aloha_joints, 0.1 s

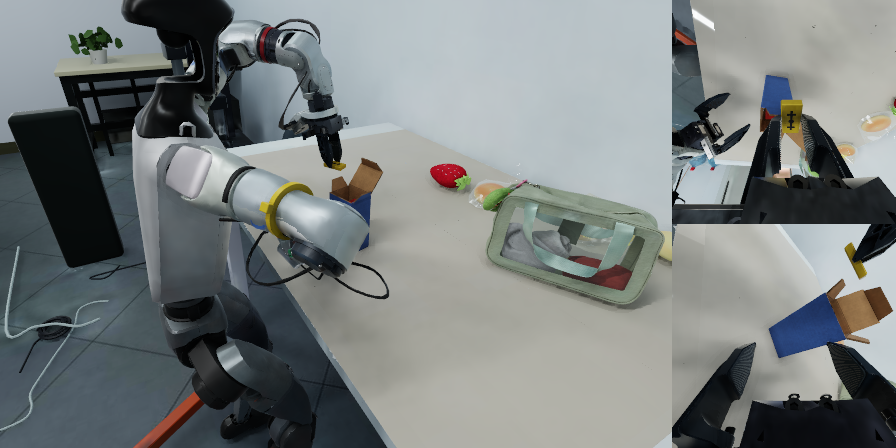R joints -67 -78 107 -50 15 15 -30, 218 -30 84, 57 74 -37, 68 -17 71, 81. L joints -134 54 -106 0 83 -65 28, 287 73 176, 17 -15 -97, 89 44 8, 20. Camera -60 -638 483, 38 77 -50, 90 -45 0
[-2.331, 0.937, -1.855, -0.008, 1.442, -1.142, 0.487, 0.24, -1.178, -1.359, 1.871, -0.866, 0.270, 0.263, -0.528, 0.98]

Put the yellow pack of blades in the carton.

[-2.342, 0.894, -1.842, 0.022, 1.459, -1.135, 0.520, 0.00, -1.042, -1.248, 1.849, -0.803, 0.321, 0.198, -0.729, 1.00]
